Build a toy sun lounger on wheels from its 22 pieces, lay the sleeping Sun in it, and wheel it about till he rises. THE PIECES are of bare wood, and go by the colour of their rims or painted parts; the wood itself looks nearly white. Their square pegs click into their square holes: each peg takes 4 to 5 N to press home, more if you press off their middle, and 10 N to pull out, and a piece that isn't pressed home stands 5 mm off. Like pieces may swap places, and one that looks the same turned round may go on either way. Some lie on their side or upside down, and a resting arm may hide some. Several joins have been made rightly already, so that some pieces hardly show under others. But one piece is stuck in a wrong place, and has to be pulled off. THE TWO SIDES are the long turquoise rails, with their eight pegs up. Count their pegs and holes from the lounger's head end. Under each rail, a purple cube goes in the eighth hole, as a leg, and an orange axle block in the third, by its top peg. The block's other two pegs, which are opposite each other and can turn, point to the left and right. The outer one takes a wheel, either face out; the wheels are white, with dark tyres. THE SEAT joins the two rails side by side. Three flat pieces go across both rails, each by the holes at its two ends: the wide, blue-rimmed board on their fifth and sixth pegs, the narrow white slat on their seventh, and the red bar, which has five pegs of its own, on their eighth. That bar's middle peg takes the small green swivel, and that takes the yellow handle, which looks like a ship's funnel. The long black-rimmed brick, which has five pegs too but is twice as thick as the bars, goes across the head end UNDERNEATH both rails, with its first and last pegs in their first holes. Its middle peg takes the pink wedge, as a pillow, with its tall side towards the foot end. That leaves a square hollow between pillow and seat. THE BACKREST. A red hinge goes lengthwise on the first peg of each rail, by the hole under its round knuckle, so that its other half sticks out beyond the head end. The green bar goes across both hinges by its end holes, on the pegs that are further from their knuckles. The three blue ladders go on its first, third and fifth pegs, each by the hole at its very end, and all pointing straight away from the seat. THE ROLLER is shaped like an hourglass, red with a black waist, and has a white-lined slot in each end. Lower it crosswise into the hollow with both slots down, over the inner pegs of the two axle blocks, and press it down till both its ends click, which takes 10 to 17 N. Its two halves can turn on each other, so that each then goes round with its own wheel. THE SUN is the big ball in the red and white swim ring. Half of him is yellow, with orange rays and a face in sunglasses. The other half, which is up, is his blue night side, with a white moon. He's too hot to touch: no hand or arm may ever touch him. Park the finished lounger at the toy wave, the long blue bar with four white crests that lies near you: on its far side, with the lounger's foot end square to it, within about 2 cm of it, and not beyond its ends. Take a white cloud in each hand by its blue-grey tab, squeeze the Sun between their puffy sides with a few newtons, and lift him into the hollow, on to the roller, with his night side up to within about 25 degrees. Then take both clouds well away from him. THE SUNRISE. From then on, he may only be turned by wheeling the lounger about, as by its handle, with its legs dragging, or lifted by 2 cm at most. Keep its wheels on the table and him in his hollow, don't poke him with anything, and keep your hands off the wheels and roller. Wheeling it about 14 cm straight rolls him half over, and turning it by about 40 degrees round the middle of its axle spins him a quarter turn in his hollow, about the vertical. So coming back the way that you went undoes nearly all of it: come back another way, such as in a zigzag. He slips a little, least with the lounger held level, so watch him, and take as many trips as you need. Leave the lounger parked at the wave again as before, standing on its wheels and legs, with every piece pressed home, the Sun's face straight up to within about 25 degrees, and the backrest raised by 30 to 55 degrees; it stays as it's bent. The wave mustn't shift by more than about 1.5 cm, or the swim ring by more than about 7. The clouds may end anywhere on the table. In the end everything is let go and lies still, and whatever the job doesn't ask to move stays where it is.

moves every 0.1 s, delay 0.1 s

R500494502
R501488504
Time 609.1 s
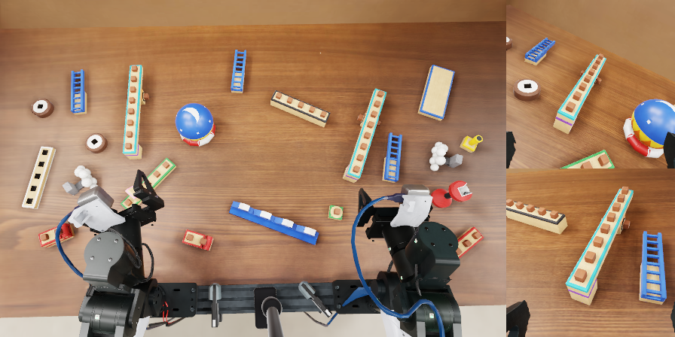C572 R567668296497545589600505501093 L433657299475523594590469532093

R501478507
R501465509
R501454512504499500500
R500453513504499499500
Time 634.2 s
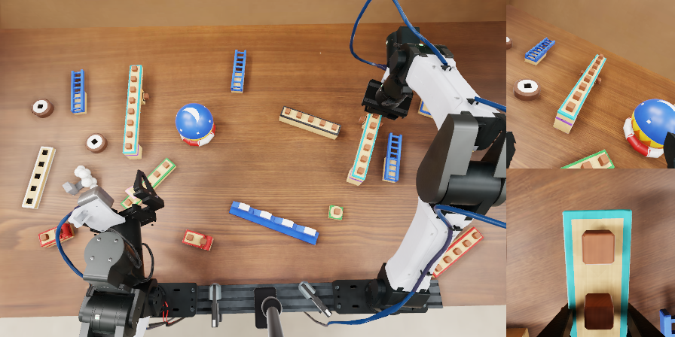C572 R578688351506599510593498463031 L433657299475523594590469532092

R501474512507501500490
R500478510507501500490
R500485506504501500490
R499494502
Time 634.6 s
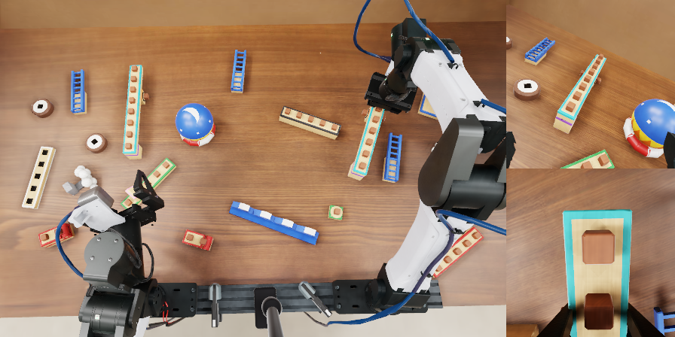C572 R578682354507599516593500463031 L433657299475523594590469532092

hold
R499503499
R499503499
R499503499
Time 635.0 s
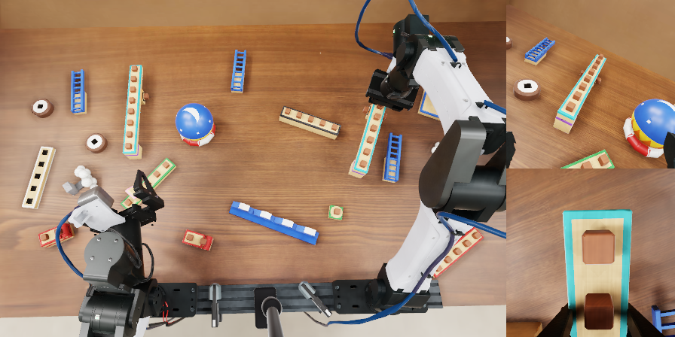C572 R578680354507598516593500463031 L433657299475523594590469532092

R499503499
R500503500
R500503500
R500503500
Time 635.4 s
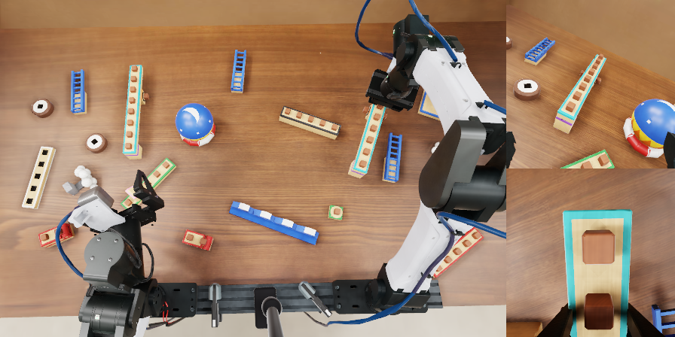C572 R578680354507598516593500462031 L433657299475523594590469532092

R500503500
R500503500
R489496496
R479490492500499500490
R470484486
R462478482
R466478479502499500490
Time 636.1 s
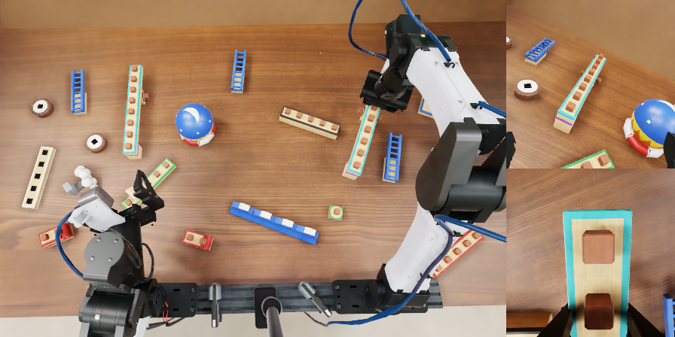C572 R573679353506599515593500463031 L433657299475523594590469532092

R469485475
R470494470
R473499471
R472503471
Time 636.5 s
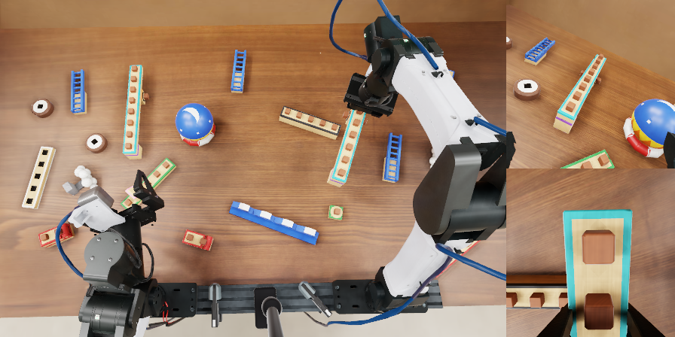C572 R561673346505598517593501464031 L433657299475523594590469532092

R476505472
R478507473
R485505480
R490507483501501499490
